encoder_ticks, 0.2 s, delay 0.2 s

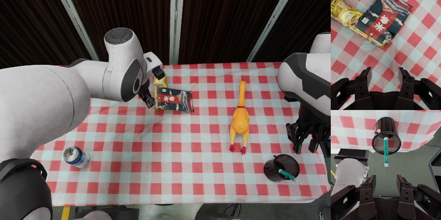R joints 22 -7 -37 -135 -19 91 -61, 287 -405 238, -64 -9 -76, 15 -99 0, 38. L joints 4 3 -19 -139 -9 140 -3, 463 101 154, -4 -11 -99, -78 -62 10, 48. Camera 108 -2 899, 39 3 -92, 5 -100 -1
2294,1966,1625,510,1837,3082,1356,38,2088,2079,1830,469,1948,3644,2017,48

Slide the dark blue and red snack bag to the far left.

2292,1959,1625,501,1831,3083,1360,38,2023,2210,1845,609,2067,3651,1639,48
